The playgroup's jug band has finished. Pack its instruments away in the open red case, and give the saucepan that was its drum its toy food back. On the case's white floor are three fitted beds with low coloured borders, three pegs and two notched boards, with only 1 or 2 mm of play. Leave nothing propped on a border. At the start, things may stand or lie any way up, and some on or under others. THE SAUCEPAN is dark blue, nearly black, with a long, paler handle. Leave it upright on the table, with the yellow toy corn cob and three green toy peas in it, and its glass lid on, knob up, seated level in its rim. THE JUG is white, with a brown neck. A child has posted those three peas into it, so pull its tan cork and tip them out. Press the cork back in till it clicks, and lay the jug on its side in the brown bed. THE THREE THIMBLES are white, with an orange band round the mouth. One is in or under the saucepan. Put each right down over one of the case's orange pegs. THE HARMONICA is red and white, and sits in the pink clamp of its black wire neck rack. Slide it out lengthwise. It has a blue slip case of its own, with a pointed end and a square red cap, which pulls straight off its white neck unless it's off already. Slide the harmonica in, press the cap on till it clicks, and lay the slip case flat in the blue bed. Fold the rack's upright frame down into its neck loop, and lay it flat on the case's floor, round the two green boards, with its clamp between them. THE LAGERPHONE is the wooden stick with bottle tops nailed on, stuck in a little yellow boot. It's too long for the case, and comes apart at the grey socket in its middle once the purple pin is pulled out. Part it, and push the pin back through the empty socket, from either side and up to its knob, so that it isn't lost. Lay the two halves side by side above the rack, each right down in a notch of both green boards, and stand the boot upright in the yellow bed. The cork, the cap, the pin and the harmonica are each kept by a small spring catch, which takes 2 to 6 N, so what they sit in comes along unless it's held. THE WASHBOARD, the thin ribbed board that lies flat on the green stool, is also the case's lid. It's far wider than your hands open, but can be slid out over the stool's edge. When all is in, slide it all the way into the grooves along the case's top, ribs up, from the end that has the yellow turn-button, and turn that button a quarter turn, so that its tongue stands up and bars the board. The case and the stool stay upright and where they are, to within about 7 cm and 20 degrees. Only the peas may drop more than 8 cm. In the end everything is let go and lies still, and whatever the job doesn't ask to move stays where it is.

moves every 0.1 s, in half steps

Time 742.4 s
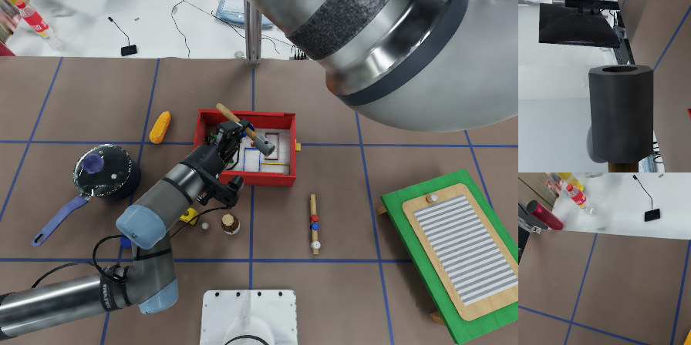C569 R424522358453585525588541525017 L494626331554523581487597481023

R502484502 L477482494500498488490
R502484502 L489492496
R502484502 L495498497
R502484502
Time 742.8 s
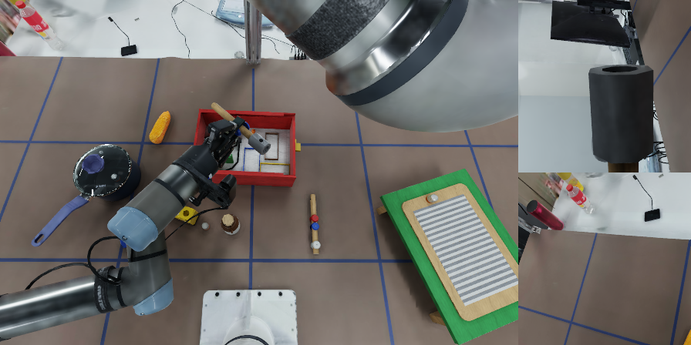C569 R424522358453585525588541525017 L492624330554521581491598480023

R502484502
R502484502
R502484502
R502484502
R502484502
R502484502
R502484502
R502484502
R506490501
R500500500500500500490
hold
R498500500
R496498501
R492508499
R492506499
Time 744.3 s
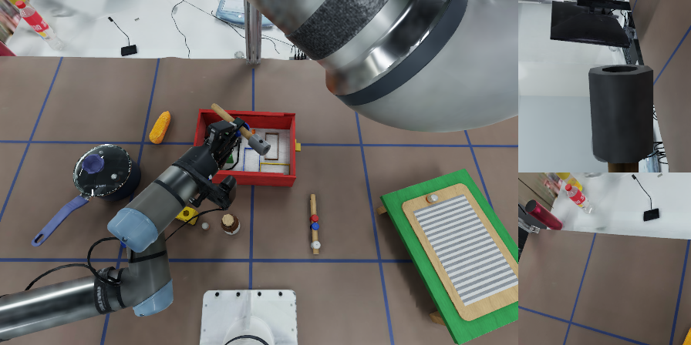C569 R424523359454585525588541525017 L492624330554521581491598480023

R491504497
R491504495
R493502495
R495500495
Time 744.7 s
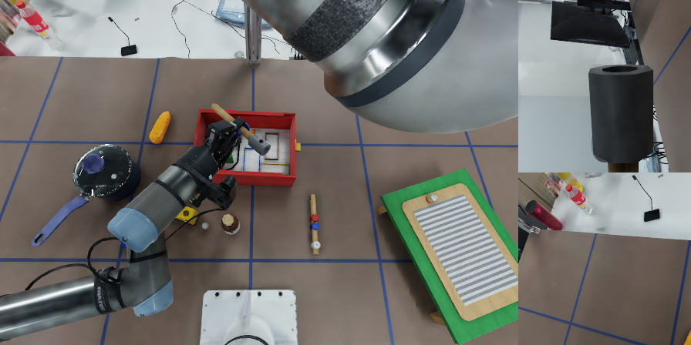C569 R423523359453585525588541525017 L492624330554521581491598480023

R495500497
hold
hold
hold
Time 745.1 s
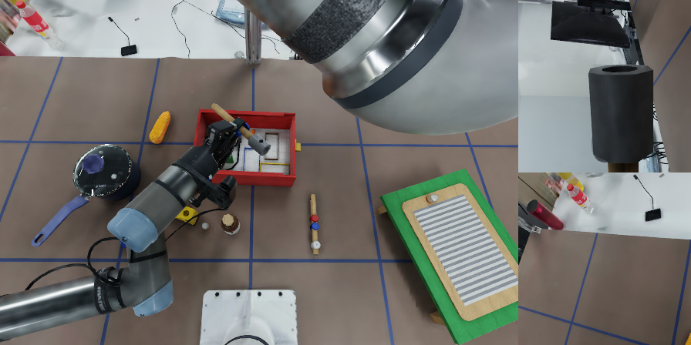C569 R423523358453585525588541525017 L492624330554521581491598480023

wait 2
R500504500
R498506500
R496512501
R494518501
R492528501
R492538501
R492546503
